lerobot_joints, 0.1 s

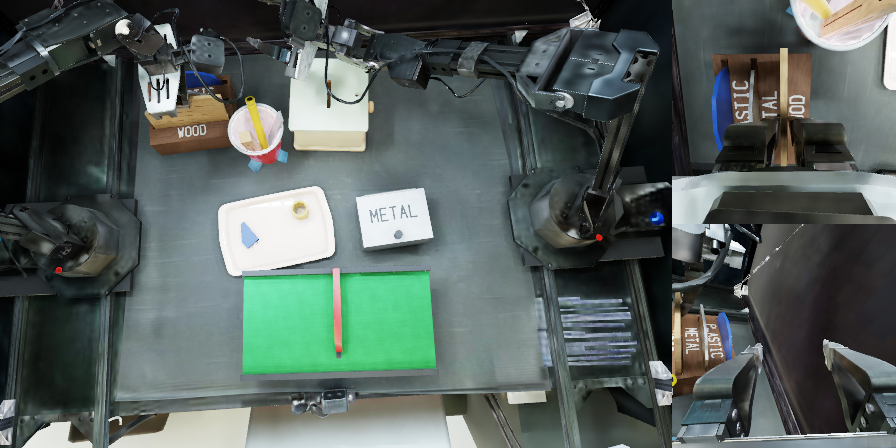R joints -35 25 6 -19 -26 -8, 337 91 210, 43 89 -13, 84 -34 42, 59. L joints 47 -6 23 -3 68 43, 233 240 141, 1 -10 -99, -100 -6 0, 6. Camera -168 -18 852, 21 -1 -98, -6 -100 -1
{"right_j1.pos": -34.9, "right_j2.pos": 24.7, "right_j3.pos": 6.2, "right_j4.pos": -19.3, "right_j5.pos": -25.5, "right_j6.pos": -8.3, "right_grip.pos": 88, "left_j1.pos": 46.8, "left_j2.pos": -5.5, "left_j3.pos": 22.7, "left_j4.pos": -3.3, "left_j5.pos": 67.9, "left_j6.pos": 43.0, "left_grip.pos": 9}

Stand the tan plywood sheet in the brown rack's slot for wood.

{"right_j1.pos": -35.0, "right_j2.pos": 24.3, "right_j3.pos": 6.3, "right_j4.pos": -19.7, "right_j5.pos": -25.7, "right_j6.pos": -7.9, "right_grip.pos": 90, "left_j1.pos": 49.1, "left_j2.pos": -7.3, "left_j3.pos": 25.9, "left_j4.pos": -5.7, "left_j5.pos": 64.5, "left_j6.pos": 46.2, "left_grip.pos": 0}
